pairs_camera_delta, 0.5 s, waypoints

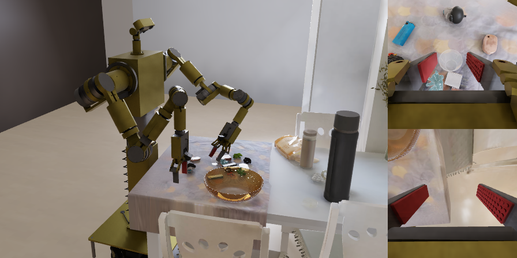R -57 206 1575, 0 94 33, -35 31 -88, 83. L 112 151 2008, -53 84 -8, -56 -28 78, 55. Camera 871, 0 -94 -34

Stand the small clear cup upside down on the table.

R: position x=+0 y=+0 z=+0 | L: position x=+0 y=+3 z=+2 grip=-8
